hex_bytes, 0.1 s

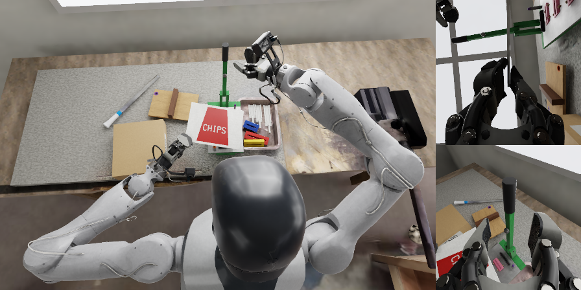R 73 647 538, -77 21 60, 62 8 78, 54. L -122 856 335, 65 1 76, -9 99 7, 3. Camera 1015, -1 94 34, 100 1 0

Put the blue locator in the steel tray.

8108068077F28148018B38538688967F07777E8FFF
